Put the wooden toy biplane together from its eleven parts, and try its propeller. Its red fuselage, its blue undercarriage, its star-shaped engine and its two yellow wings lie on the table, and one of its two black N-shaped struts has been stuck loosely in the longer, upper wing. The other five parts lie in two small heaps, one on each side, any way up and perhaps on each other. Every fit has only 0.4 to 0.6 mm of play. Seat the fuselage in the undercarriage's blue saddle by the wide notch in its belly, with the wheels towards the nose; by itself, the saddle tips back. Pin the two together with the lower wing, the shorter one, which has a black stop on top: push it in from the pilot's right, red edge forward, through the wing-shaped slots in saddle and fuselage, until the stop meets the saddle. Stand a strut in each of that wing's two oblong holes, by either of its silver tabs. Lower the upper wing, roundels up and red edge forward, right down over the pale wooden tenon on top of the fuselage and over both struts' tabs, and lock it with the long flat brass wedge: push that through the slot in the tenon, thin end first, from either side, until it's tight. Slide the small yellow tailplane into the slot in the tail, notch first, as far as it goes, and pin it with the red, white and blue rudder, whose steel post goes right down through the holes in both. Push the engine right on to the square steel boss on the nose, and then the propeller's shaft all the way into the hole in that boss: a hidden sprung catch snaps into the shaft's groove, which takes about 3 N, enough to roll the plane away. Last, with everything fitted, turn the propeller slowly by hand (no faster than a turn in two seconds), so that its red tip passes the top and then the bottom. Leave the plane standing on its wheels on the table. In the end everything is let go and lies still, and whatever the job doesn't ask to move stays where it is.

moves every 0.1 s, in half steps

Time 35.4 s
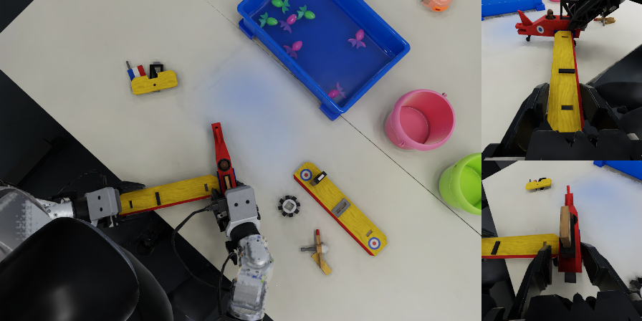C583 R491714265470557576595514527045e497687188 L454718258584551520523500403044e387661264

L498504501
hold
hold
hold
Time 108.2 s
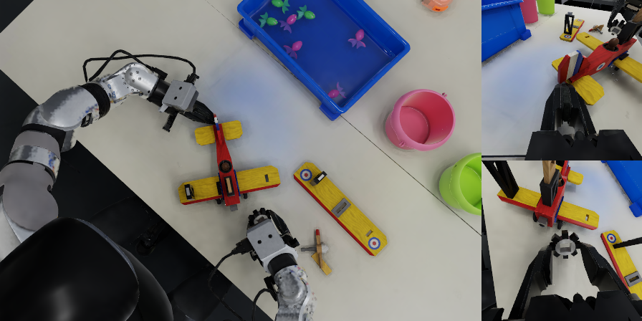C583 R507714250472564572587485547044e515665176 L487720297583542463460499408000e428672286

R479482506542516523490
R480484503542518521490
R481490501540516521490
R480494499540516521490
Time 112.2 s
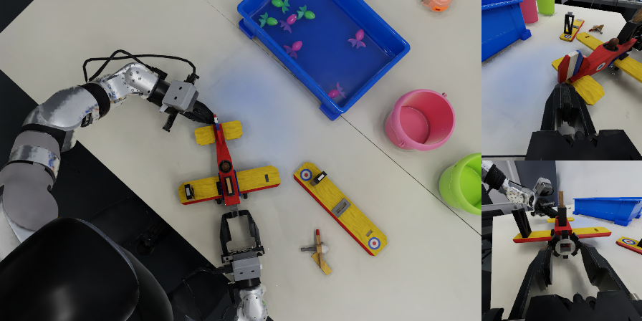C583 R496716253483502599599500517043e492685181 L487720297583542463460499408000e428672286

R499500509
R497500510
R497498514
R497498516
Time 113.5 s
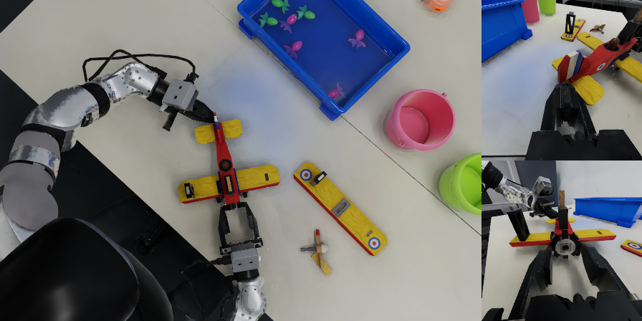C583 R495716256483502599599500517043e492686182 L487720297583542464461499408000e428672286

hold
hold
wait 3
R500500500500500500518
R500500500500500500518
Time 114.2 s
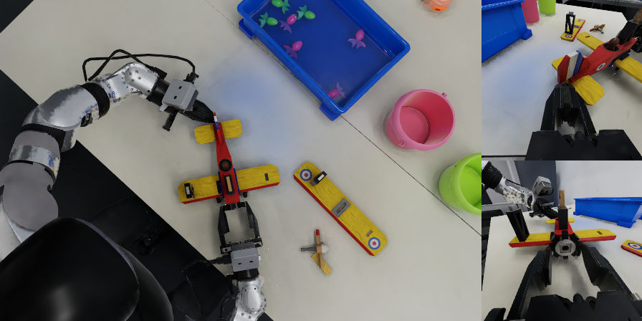C583 R495716257483502599599500517052e492686182 L487720297583542463460499409000e428672286

R500500500500500500515
R499502496 L498502511
R499502496 L498502511
R499502496 L498502511
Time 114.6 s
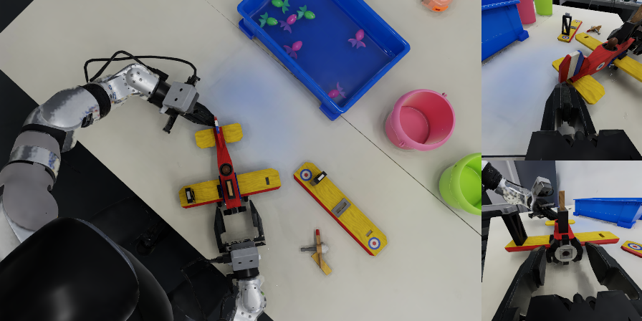C583 R495716257483502599599500517060e492686183 L487720296583541462459499409000e428672286

L499500509
L500498504
hold
hold
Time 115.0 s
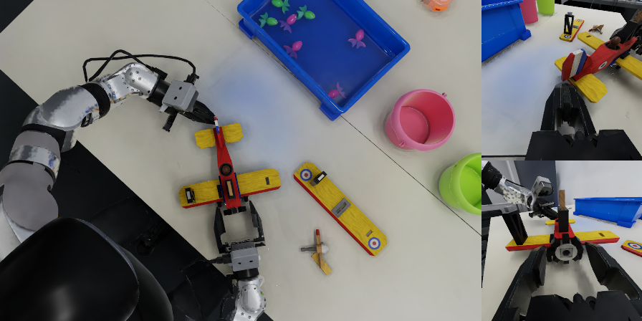C583 R495716257483502599599500517060e492686182 L487720297583542463460499408000e428672286

hold
hold
R505498473
R510498445
R514496452491492493500
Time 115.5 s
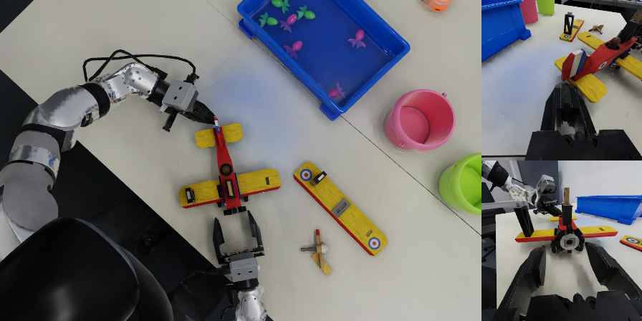C583 R495717251481504598598500519060e492684179 L487720297583542463460499408000e428672286

R518494474484484485500
R510496492478476480493
R504500500476476481493
R505500502475476479493
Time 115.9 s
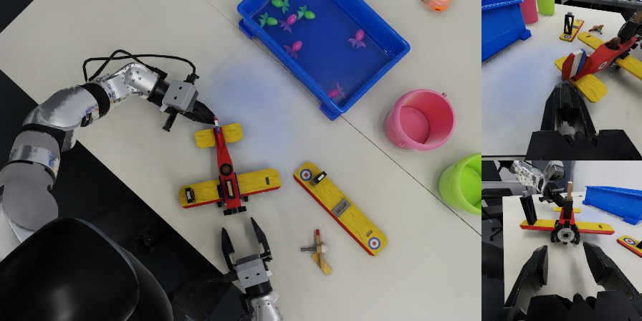C583 R497716247469520593594492533054e499678175 L487720297583542463460499408000e428672286

R505498502475474479500
R509500501475474479495
R511500500473474480500
R521500499473476478495
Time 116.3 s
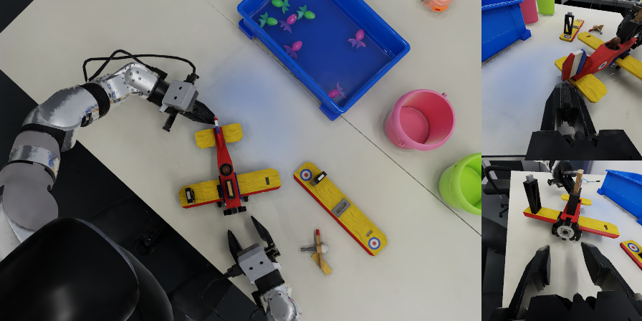C583 R499717247458540582585486550048e507673175 L487720297583542463460499408000e428672286

R526500497473476478500
R537500495475476477500
R544500492473474478500
R554500491473474478494
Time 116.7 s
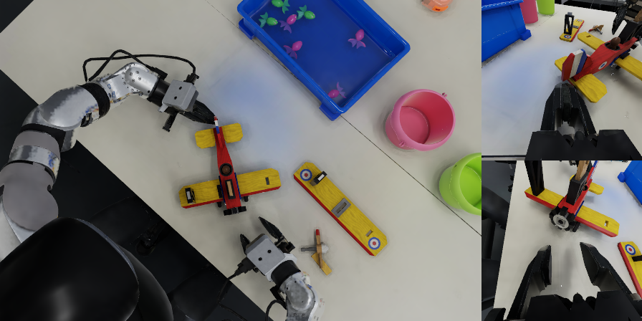C583 R505717245452558565573485567044e514668178 L487720297583542463460499408000e428672286

R562500490473476478494
R574502486473478478495
R582500485473478478500
R587500483472478476500
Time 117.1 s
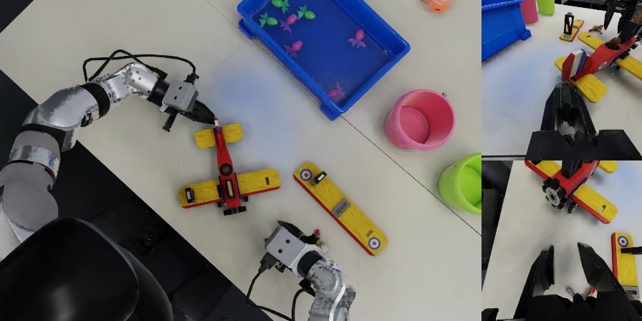C583 R516718243451574546558488581038e520665185 L487720297583542463460499408000e428672286

R589500482474478476500
R580500485475478477500
R574498486475478477500
R550496490482486485500
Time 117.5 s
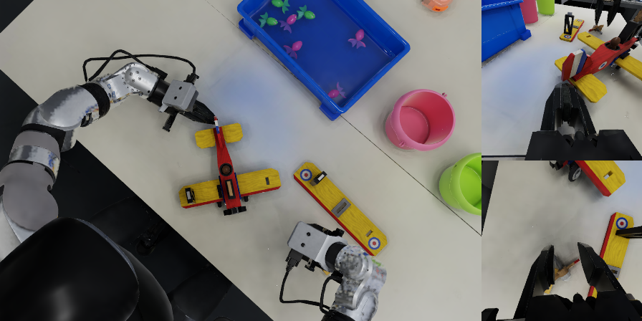C583 R528718240456586526543495590038e524664194 L487720297583542463460499408000e428672286

R543496490484486485500
R541494496484486485500
R539492501488488485500
R535494498486486484500
